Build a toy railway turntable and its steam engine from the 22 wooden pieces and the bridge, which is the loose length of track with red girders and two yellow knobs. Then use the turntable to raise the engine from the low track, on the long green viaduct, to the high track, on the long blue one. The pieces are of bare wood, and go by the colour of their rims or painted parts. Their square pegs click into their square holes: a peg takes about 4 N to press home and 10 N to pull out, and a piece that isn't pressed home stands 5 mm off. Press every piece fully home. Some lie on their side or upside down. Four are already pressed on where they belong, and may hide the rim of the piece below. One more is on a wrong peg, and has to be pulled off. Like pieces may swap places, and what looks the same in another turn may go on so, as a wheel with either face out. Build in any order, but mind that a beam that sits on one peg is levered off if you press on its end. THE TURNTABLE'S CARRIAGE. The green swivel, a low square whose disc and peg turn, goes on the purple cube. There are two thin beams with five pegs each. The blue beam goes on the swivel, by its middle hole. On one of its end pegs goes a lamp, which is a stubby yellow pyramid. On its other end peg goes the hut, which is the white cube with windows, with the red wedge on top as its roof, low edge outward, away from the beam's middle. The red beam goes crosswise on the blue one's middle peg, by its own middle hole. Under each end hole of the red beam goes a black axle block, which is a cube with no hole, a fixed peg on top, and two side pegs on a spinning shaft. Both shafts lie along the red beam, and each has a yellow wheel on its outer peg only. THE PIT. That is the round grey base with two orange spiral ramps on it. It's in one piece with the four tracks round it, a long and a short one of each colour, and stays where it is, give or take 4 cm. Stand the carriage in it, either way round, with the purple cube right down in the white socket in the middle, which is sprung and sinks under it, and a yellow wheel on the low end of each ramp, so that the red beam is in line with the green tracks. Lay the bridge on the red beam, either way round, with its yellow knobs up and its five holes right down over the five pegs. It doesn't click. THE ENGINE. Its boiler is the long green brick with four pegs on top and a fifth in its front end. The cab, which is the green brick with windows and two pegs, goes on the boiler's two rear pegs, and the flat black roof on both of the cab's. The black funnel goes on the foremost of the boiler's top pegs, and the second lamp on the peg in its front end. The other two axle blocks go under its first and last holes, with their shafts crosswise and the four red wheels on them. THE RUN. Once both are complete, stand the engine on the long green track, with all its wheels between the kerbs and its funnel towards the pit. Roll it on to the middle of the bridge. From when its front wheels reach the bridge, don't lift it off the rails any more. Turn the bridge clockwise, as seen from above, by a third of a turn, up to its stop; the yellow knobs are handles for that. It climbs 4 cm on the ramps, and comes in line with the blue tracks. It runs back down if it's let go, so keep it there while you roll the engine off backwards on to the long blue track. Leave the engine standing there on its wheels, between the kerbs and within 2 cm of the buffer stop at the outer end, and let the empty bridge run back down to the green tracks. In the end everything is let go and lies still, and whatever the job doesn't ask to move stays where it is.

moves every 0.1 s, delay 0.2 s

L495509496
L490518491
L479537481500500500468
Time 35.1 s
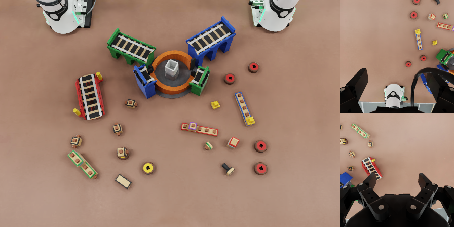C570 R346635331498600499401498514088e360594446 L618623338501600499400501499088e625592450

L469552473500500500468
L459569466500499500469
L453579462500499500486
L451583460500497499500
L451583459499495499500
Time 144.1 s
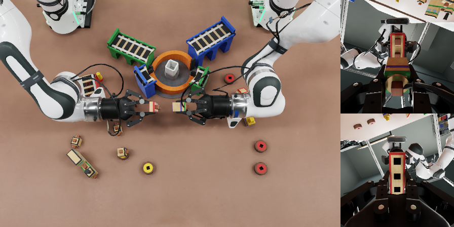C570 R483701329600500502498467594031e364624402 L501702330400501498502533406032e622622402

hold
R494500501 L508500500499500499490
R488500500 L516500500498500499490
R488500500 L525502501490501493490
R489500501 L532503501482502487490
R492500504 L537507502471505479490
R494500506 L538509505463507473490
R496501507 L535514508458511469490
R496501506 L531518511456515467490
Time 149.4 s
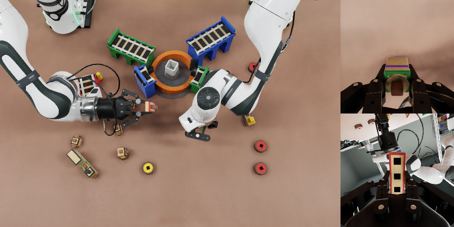C570 R480701330600500502498467594031e362623403 L527759329502600506403501525032e588631407

L497502498
L498502498
L499501499
hold
hold
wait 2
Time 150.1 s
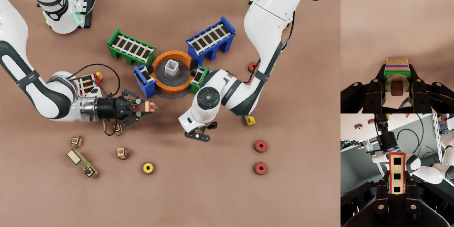C570 R480701330600500502498467594031e362623403 L526759328501600505403500525032e588631407

L500500501500499500526
L500500501500499500526
L500500501500499500526
L500500501500499500518
L500490501500499500505
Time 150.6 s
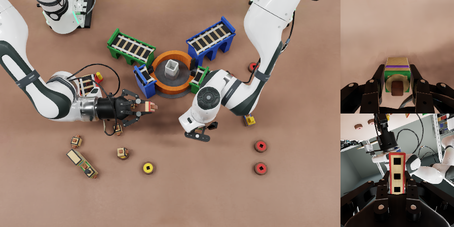C570 R480701330600500502498467594031e362623403 L526760328501600504403500525046e588631407

L499480501
L499464500500500500500
L500449500500501500500
L498427503499507502500
L496412506498513503500
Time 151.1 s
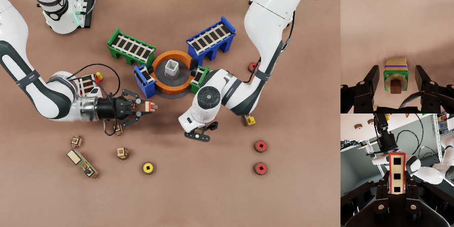C570 R480701330600500502498467594031e362623403 L525757327500600504403500525058e588630408

L491401512497518505500
L489398517497521505500
R505506499498497502490 L488400520497523505500
R511511498495494504490 L488404521496525505500
R518518496489486506490 L485409521495526505500
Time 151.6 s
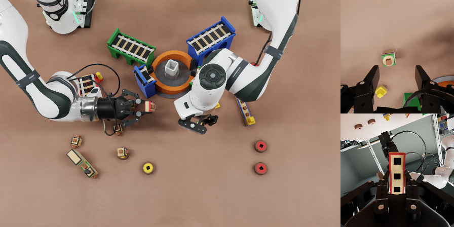C570 R480701330600500503498467594031e363623403 L519726325495600498409496542058e593618415

R524523494484480508490 L483412520493527505500
R527527492480473509490 L479420518492528505500
R530528491478469508490 L476426516491529505500
R527526491481471505490 L478451511492527504500
R525525490484475503490 L480474507492524503500
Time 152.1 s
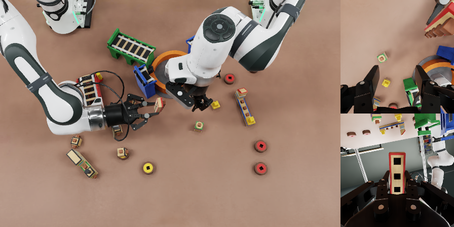C570 R487709331595517528475485596031e370632398 L508690331484598490431496573058e598607425

R519521492489481501490 L487498503495517501500
R514517493492485500490 L492513499497512501500
R509512495495489499490 L497517498498507500500
R506508497497491499490 L499518497499504500500
R503503499499494499490 L501511498
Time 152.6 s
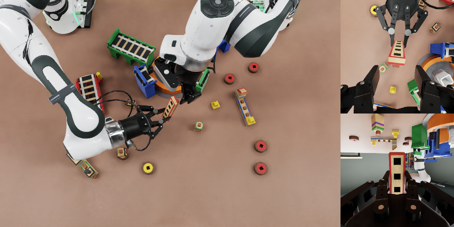C570 R495716329585527545454498589031e380647392 L502685332479597488448500585058e599606427

R502500500500496499490 L502505499
R500499502500497499490 L503500500
R499498504500497499490 L503498500
R499498505500497499490 L504498500
R499498506500497499490 L504498500
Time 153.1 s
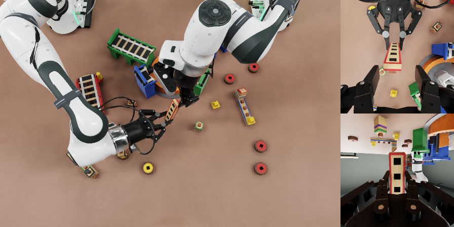C570 R496718327584527547451500587031e383654391 L501689332478597488450499586058e598607426

R500499504 L504499500
R500500503 L504500500
L503500501
L502499501
L502499501
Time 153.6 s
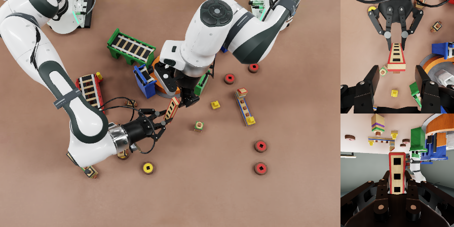C570 R496717328583527549449500586031e383654391 L501689332478597488451500587058e599607426

L502498501
L502498501
L501499501
L501499500
hold
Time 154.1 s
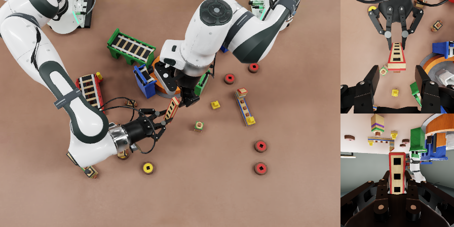C570 R496718328582527550448500586031e383654391 L501689332479597488451500587058e599607426

hold
hold
L499507499
L497514498
L495520497
L494524496
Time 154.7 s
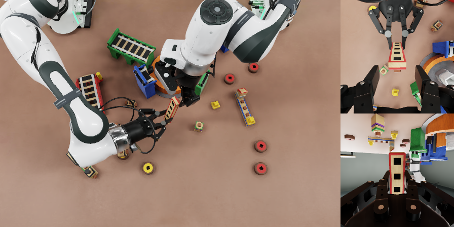C570 R496718328582527550448501586031e383654391 L502689332479597487451500587058e599607426

L492524495
L491524493
L491520493
L491517493
L491513494
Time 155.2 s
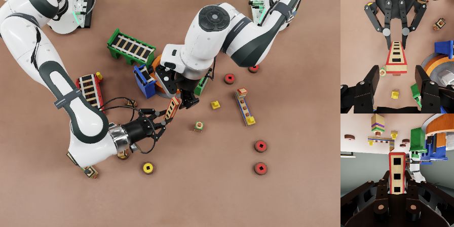C570 R496718328582527550448501586031e383654391 L502695332479597487451501587058e599607425

L492511495
L492508495
L492507495
L492506496
L492506496
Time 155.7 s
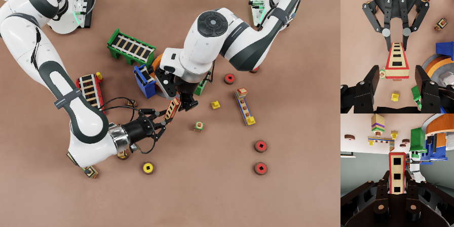C570 R496718328583527550448501586031e383654391 L501698332479597487451501587058e598608424

L492506496
L492506496
L493506496500500500460
L494504495500500500460
L495501495500500501460
L497498496500500501460
R502499500 L498498498500500501468
R503498501 L499498499500500501468
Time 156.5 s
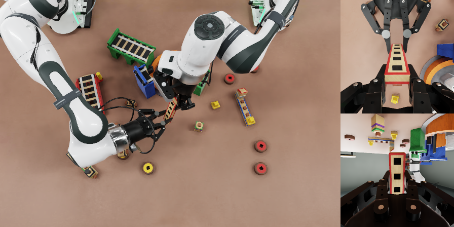C570 R495718328583527550448501586031e383654391 L500700331479597487451501587032e597610423

R503499501 L499498499500500500468
R503499501 L499498499
R503499501 L499498499
R503499501
R503500501
R502500501
R502500501
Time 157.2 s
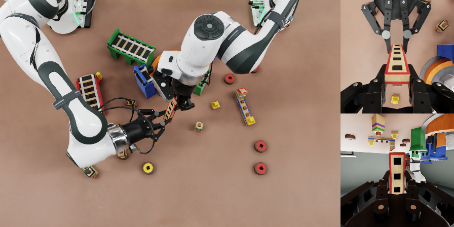C570 R495718328583526549449501586031e383655390 L499700330479597487451501587032e597610423

R502500501
R502500501
R502501501
hold
hold
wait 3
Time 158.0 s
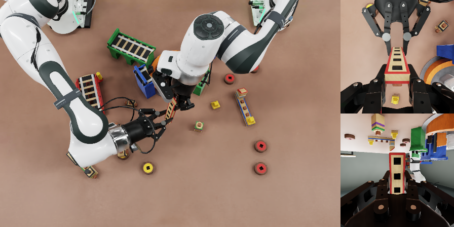C570 R496717328583526550448501586031e383654391 L499699330479597487451501587032e596610423

hold
R499500499500500501527
R499500499500500501527
R499500499500500501527
R498500499500500501517 L501501501
R488498492500501501505 L502500502
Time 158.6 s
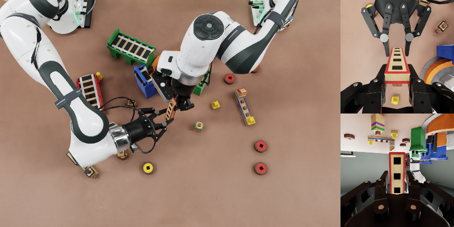C570 R496717328583526550448501586047e383654391 L499699330479597487451501587032e596610422

R479495486 L503498502
R468492480 L503497502
R460489477 L503497502
R466486482498503506500 L506498502501495502490
R475484487495506512500 L509498502502489504490
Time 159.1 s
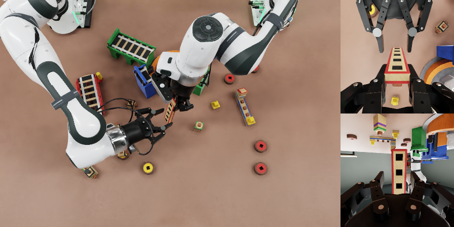C570 R494716325583526548450501586058e382654391 L499700330478597487451500587032e596610422

R494480498492510520500 L514499503505477509490
R508476508489514527500 L519500506508468513490
R514480516489514529500 L524501509511459517490
R512487521489513528500 L527501512514454518490
R504499519491510521500 L528500513516451519490
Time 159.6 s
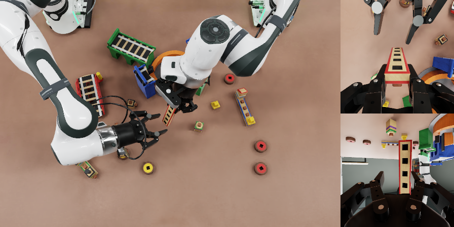C570 R492708318585539536461499592058e381643394 L499700328473595486432491573032e597609423

R497511514494507516500 L528499514518450520490
R491518508496503510500 L526499514520451521490
R489521503498501507500 L526500513521451521490
R488516499499500505500 L526500513523452521490
R489511498498500504500 L525500512525452521490
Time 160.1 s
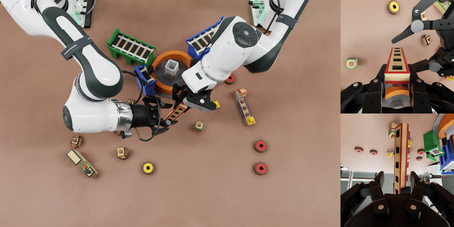C570 R500705325579558523472500596058e387626405 L505701328457589483410460516032e602605427

R490508497498500504500 L523500512527453522490
R491507497498499503500 L522499512528454522490
R491506498498499503500 L522499512529456522490
R491506498498499503500 L522499512531457522490
R492505499499499503500 L522499512532458522490
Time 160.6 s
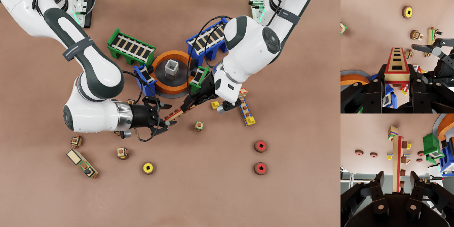C570 R499707325578559522473500596058e387626405 L510701328443580481436443450032e605602430

R495503500 L522499512533459522490
R497501500 L523499512534461522490
L523499512535463523490
L522498513532469520490
L521497513528474518490
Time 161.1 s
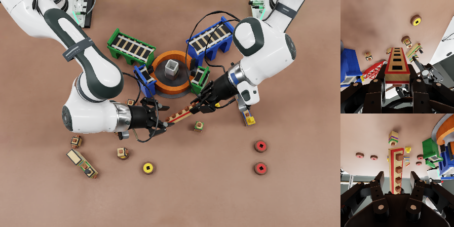C570 R497709324576561522472501596058e387626405 L516702328432570478490462408032e608601431

R500498501 L517496513522481513490
R500498501 L514496513517486511490
R500498501 L511496513512491508490
R500498501 L510496513509493506490
L509496513506495504490
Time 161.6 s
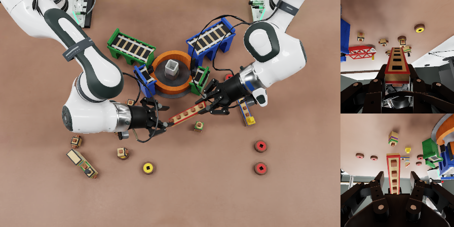C570 R497709324576561522473500596058e387626405 L521702328426563478522492403032e611600432

L507495513504497503490
L506495513502498502490
L506495512
L506495512
L506496511
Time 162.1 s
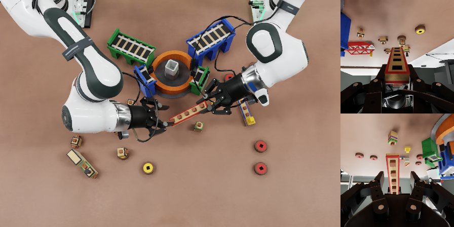C570 R497708324576561522472500596058e387626405 L521702329425562478527498404032e611599432

L505497508
L503498504
hold
L499501499
L498501498
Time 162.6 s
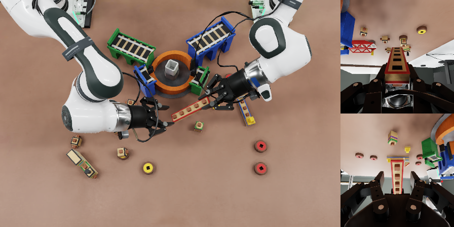C570 R497708324576561522472500596058e387626405 L523701332424561478528499404032e612598435

L498502497
L498502497
L498502497
L498502497
L498502497
L498502497
L498502497
R507503502499500502500 L498501497
R513506505498500504500 L498501497
R518509506498500505500 L498501497
R521511505497501505500 L498500497
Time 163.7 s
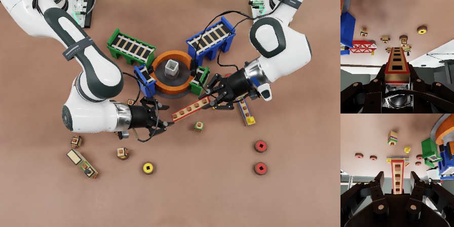C570 R497709325575562522472500596058e387626405 L523701332424561478528499404032e612598435

R520511502497501503500 L499500498
R517512499498501502500
R513512496
R510512493
R509511492
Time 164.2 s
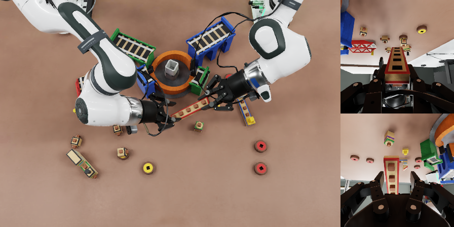C570 R503711329572566522471500596058e391626407 L523701331424561478528499404032e612598435

R508510491
R508508491
R507507492
R507506492
R506505492
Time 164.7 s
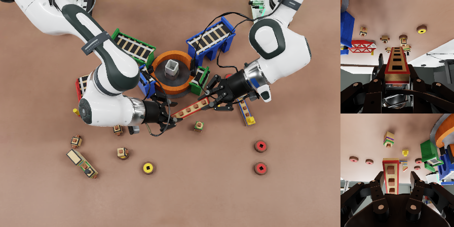C570 R505713329571566522471499596058e392628407 L523701331424561478528499404032e612598435

R506505492
R506505492
R505505493499502499460
R504504496499501499460
R503502498500501499460
R502499500500500499462
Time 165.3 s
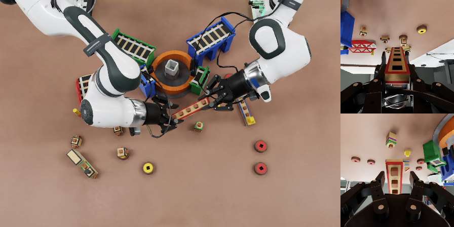C570 R506715327572567520472501596038e393629406 L523701331424561478527499404032e612598435

R501498502500499499469
R501498502500499499469
R501498502500499499469
R501498502
R501498502
R501498502
R501498502
R501498502
R500498502
R500498502
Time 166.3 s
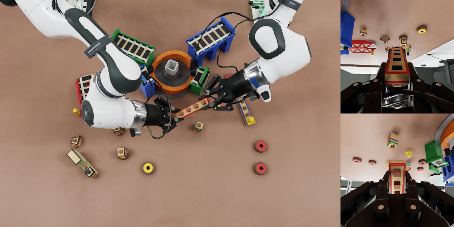C570 R506715327572566520473501596031e393630405 L523701331424561478527499404032e612598435

R500498502
R500498502
R500499502
R500499503
R500499503 L501501500501500500526
R500499503 L501501500501500500526
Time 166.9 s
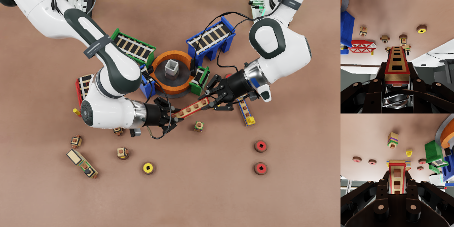C570 R506715327573566520472501596031e393630405 L523701331424561478527499404032e612598435

R500499503 L501501500501500500526
L501501501501500500518
R495501496 L508494503501500500505
R493502494 L516488506
R493502494 L526479510500501499500
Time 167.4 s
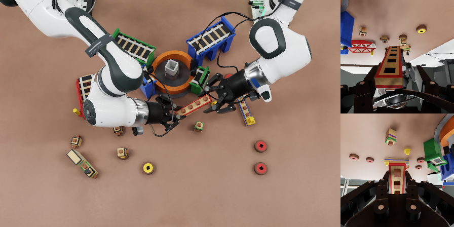C570 R508714329573565522470502595031e393630405 L523701331424561477528499404058e612598435

R495502496 L535472515499503498500
R488502498498499502490 L545475521495509491500
R482502501496496503490 L552481526490515483500
R465500503490488506490 L556497530486522476500
R450498506485482509490 L556510532484526472500
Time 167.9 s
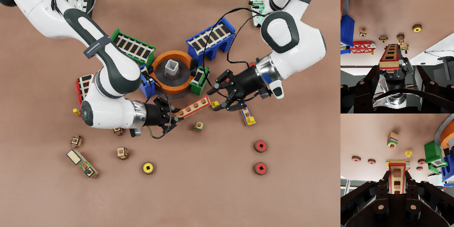C570 R505715326572566520471503596031e392629406 L534694332427564477522490403058e615595442

R435495508481475512490 L554525532484530470500
R427492510479471513490 L553536530483534469500
R425493511479467514490 L551544528485536470500
R426496512480464514490 L549548526487537470500
R428504512482462514490 L547551523488538471500
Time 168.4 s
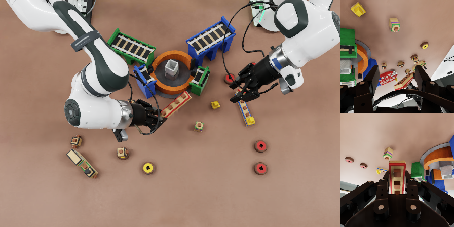C570 R487714326559578523446516583031e388624408 L551700340445582484484470406058e618592451

R431510511483461514490 L545553520490539472500
R435520509485460514490 L541558517492540473500
R437526508486459513490 L539563514495540474500
R442534508489458513490 L533568511498540476500
R444540507491458513490 L529571508500539477500
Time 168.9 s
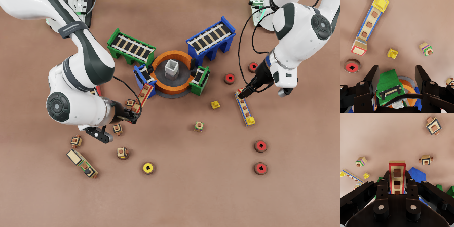C570 R460716328532591526412519543031e384618412 L567718349471595491434474430058e618593449

R452548506494460512490 L522565504501534481500
R459555504496462511490 L516559501502529485500
R473556502498468509490 L508547498502522490500
R484554499499473508490 L503536495502516493500
R495546496498482505490 L501526492501511495500
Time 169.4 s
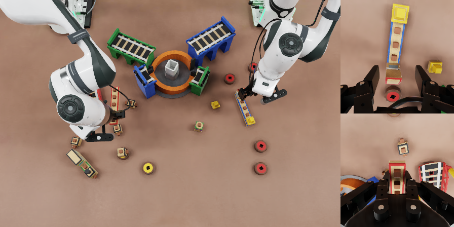C570 R440731331504596526400506494031e384619411 L577740354495600499407495464058e616597437

R502538494498488503490 L500520491500507497500
R505528493497493502490 L500514491499505498500
R505521492497496501490 L500510492499504498500
R505513491497497501490 L500507493500503498500
R504509491498497501490 L500505494500503498500
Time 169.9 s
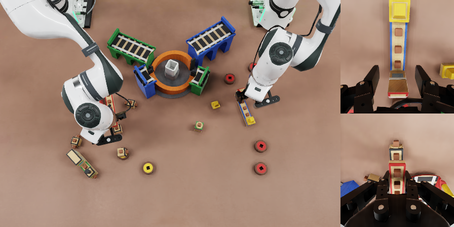C570 R436745332495596527403501476031e387624407 L577748354498600500404498472058e615600430

R504506492498497501490 L500505494500503498500
R504505492498497501490 L501505494500503498500
R504505492498497501490 L500505495
R504506493498497501490 L500505497
R505506494 L500503499
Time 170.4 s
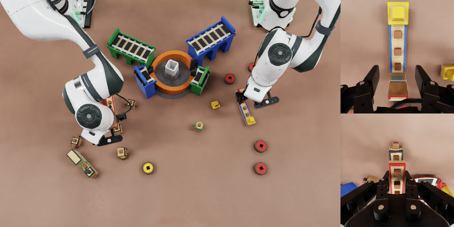C570 R436747332494596527403501476031e387625406 L577748353499600499403499474058e615600429

R504505495
R502503497
R500501498 L501498501
L501498501
R499498500 L500498501
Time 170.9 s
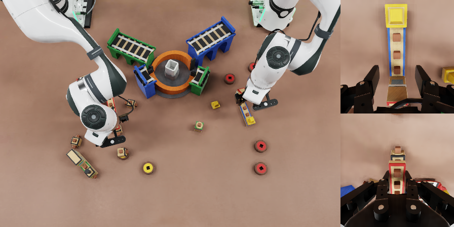C570 R438748330493597525404500473031e388627405 L577750353500600500403500475058e614601427

R499498501 L500498501
R500498501 L500498501
R500499502 L501498501
R500499502 L501498501
R500499502 L501498501
